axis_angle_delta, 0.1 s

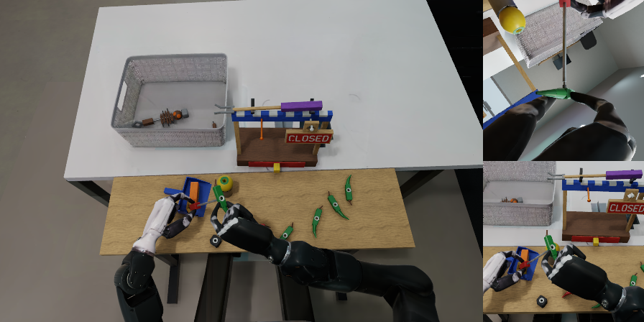R 375 47 211, 89 41 -21, -26 82 50, 14, tips 2 94 165, 2 130 184, -10 96 122, -27 101 119, -48 106 117. L 412 133 95, 32 -81 -49, 93 17 33, 15, tips -4 106 163, -3 143 171, 7 109 114, 24 112 115, 42 111 114. Camera 146 -12 862, 45 2 -89, -4 -100 -4

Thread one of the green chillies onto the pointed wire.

right position: 0.1 0.3 -0.6; rotation: -0.08 0.88 -0.46 0.7; gripper: 0.0; index: 0.0 0.0 0.0; ring: 0.0 0.0 0.0
left position: 0.0 0.0 0.0; gripper: 0.0; thumb: 0.0 0.0 0.0; index: 0.0 0.0 0.0
